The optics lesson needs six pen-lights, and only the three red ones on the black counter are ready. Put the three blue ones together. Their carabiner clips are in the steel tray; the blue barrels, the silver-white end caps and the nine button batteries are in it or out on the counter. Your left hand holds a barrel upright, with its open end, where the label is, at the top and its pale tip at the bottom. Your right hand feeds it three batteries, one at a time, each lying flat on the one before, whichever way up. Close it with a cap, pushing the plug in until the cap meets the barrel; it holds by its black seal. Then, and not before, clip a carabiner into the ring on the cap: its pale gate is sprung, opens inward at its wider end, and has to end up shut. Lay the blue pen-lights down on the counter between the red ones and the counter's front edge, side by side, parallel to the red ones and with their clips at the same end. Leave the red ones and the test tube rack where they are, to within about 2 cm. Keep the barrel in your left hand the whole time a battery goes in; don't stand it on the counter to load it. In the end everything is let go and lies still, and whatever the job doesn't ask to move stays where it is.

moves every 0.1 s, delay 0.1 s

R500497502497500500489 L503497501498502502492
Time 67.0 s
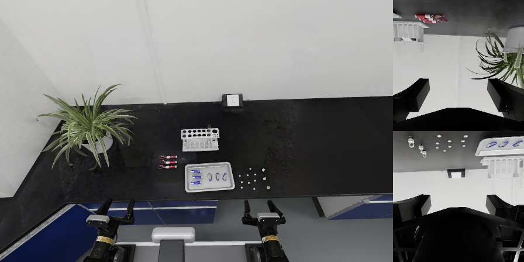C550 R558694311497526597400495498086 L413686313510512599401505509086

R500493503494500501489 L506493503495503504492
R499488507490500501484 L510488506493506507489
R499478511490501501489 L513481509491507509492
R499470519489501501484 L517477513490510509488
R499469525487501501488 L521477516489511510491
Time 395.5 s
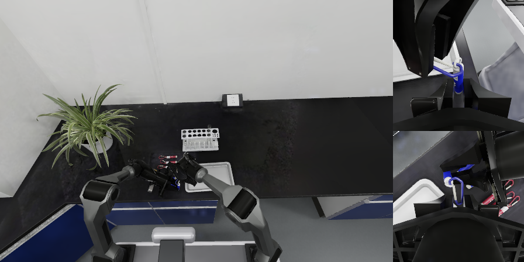C550 R471708345478596520421471554022 L468720337575565485484495401012

hold
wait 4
R503498504
R506496508500502501500
R510489516502504502500
R513482523504506504500
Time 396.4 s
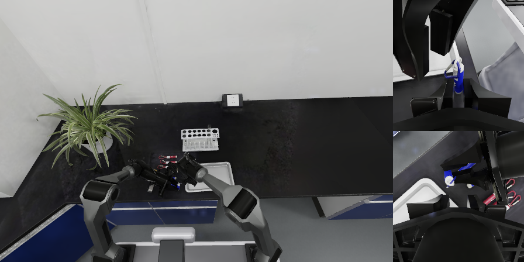C550 R472708345478596520421471554028 L468720337575565485484495401012

R523479518503507503500 L495494507503499502490
R531478511502507503500 L489488513507498505490
R537479504501507502508 L480488523509495509490
R540484499500507501508 L473492533510492512490
R530488498500505500500 L475498531508491511490
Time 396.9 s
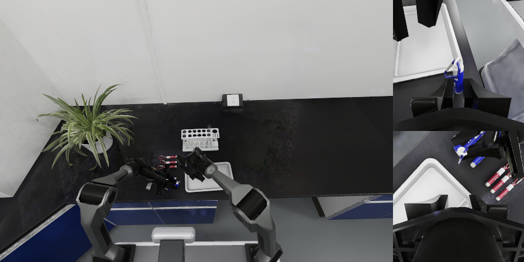C550 R483702350479595523427469561033 L465717340571569489484500401012

R525491497500504500500 L473499533508490511490
R522492497500504501500 L472498535509490511490
R521494498500504500500 L472497536510490511490
R519494499500503501507 L473496535510490510490
R515495499500503501507 L476496531509490509490
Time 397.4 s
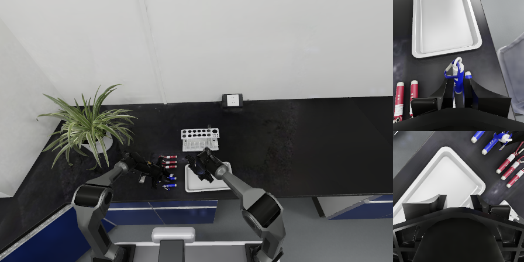C550 R493699348481595524431470565037 L456716350561579500492507401012

R513497499 L478496529508491508490
R510498500 L481496527508492507490
R507498501500501500500 L484497524507493505490
R504498501 L486498522507493504490
R502499501 L487499522507493504490
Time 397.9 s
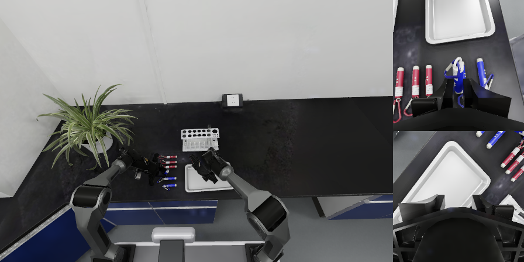C550 R497698347481595524432470567041 L451715355555583507496510401012

R502499501 L487500522507493504490
R502500502 L486500522507494505490
R502500501 L486500522506494505490
R502500501 L487501522506494504490
L489501520515509506490
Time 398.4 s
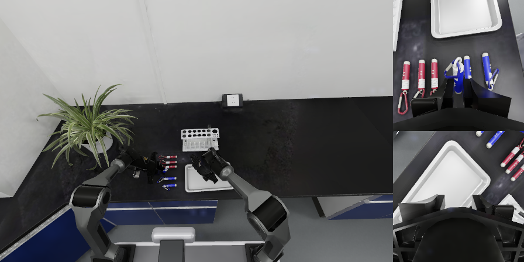C550 R497698347481595524433470567041 L448715357553584510498512401012

L491502517523524508490
L492501516534542510490
L492501516539551511490
L492501516542556512490
L493501516542557512490
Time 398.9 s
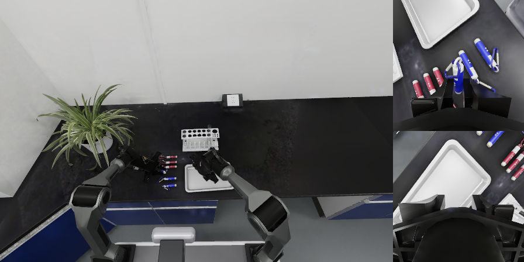C550 R498698348482595524432470567041 L447715358552585510452539421012

L493501516543557512490
L493500516543557512490
L493500516543558512490
L494500515543558512490
L494500515543558512490
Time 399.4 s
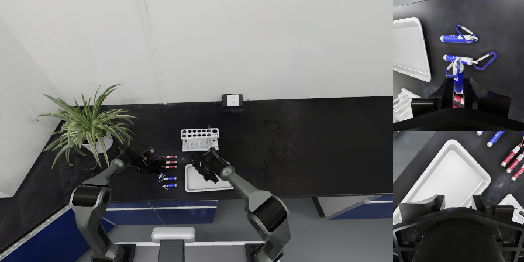C550 R498698348482595524432470567041 L447716358553584509415552510012

L494500515542558512490
L494500515542558512490
L494500515542558512490
L494500515537549510490
L494499514532541508490
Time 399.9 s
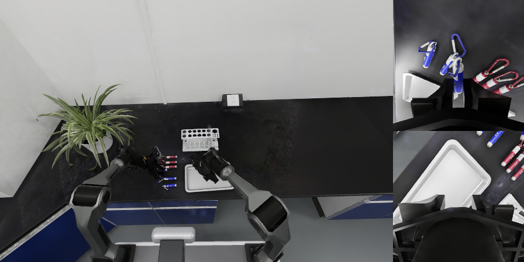C550 R498698348482595524432470567041 L446716359552585509458516589012

L495499514521523506490
L495499514513509503490
L495499514507500502490
L495499514506498502490
L495499514505497501490
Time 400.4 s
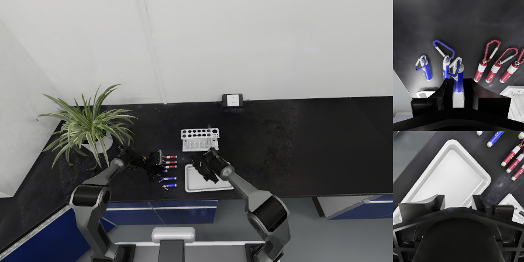C550 R498698348482595524432470567041 L446716359552585509487498599012

L495499514505497501490
L495500513505498501490
L496500510504498501490
L498500506
L500500503
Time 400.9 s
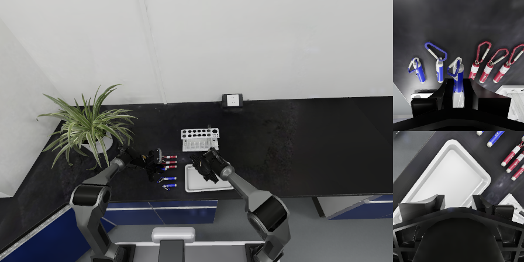C550 R498698348482595524432470567041 L445716362550585513486494599012

hold
hold
hold
L505507500498501500490
L510514500496503500490
L517515500497505500490
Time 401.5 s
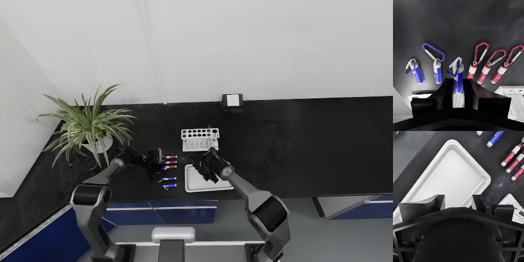C550 R498698348481595524432470567041 L445717363550585513485494599012

L524513499498507500490
L526509498499507500490
L525508498499507500490
L521508498499506500490
L518509499499505501490
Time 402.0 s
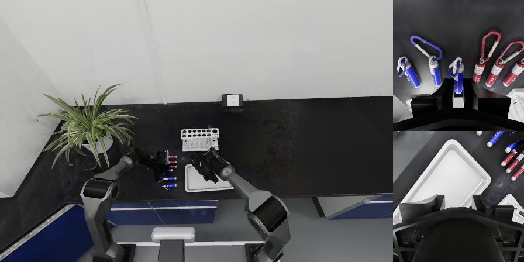C550 R498698348481595524432470567041 L453723363551586507493496600012

L514510498498504501490
L510510498498503501490
L506509497497502501490
L503508497
L502504497
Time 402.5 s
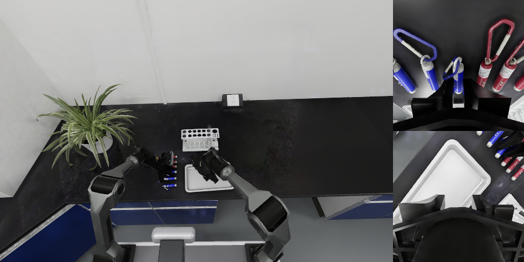C550 R498698348481595524432470567041 L457728364551586503496499600012

L502501497
L502501496499501500514
L502501496499501500507
L502501496
L501500496
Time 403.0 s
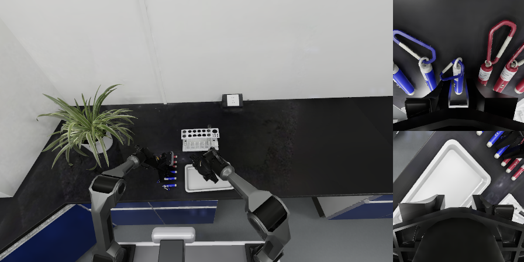C550 R498698348481595524432470567041 L458728364551586502496499600020

L501500496
L501500497
L501501497
L500501497
L500501498
L500492500501500500500
L501483502504500500500
L498472501506499499500
